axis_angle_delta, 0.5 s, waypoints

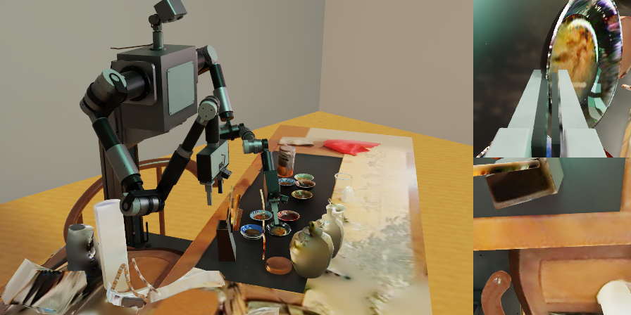R 400 -413 226, 2 2 -100, 2 -100 -2, 82. L 548 -222 69, 34 -60 -72, 22 -69 69, 1. Camera 958 -1737 876, -32 88 -34, 94 35 0

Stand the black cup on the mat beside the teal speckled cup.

right position: 0.0 0.0 0.0; rotation: -1.00 0.04 0.05 0.1
left position: 0.0 0.2 -3.5; rotation: 0.63 0.77 0.09 0.8; gripper: 1.8
